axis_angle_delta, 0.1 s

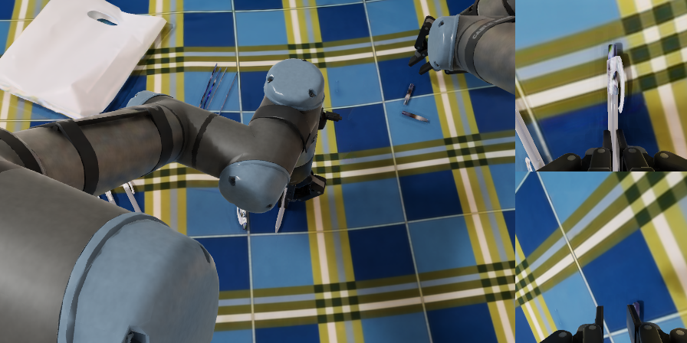R 688 -374 52, 23 44 -87, -41 -76 -50, 24. L 452 -93 -6, 0 0 -100, -33 -94 0, 7. Camera 2 -2 844, 51 -5 -86, -9 -100 1

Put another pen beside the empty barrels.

right position: 0.0 0.0 0.0; rotation: -0.95 0.11 0.29 0.1
left position: 0.1 0.0 1.8; rotation: -0.35 -0.94 -0.03 0.1; gripper: 0.0
